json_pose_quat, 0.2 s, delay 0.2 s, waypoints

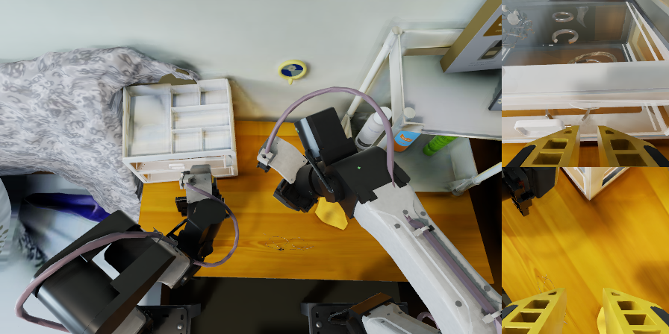R 260 -77 160, 22 34 -91, 83 -56 -1, 27. L 316 107 38, 91 5 -40, 5 -100 0, 12. Camera 65 -4 776, 35 0 -94, -1 -100 0
{"right": {"position": [0.260, -0.077, 0.160], "rotation": [0.101, -0.865, -0.456, -0.181], "gripper": 0.027}, "left": {"position": [0.316, 0.107, 0.038], "rotation": [0.016, -0.838, -0.020, -0.546], "gripper": 0.012}}

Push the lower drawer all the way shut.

{"right": {"position": [0.260, -0.076, 0.160], "rotation": [0.101, -0.865, -0.457, -0.183], "gripper": 0.028}, "left": {"position": [0.286, 0.117, 0.048], "rotation": [0.020, -0.836, -0.023, -0.548], "gripper": 0.018}}
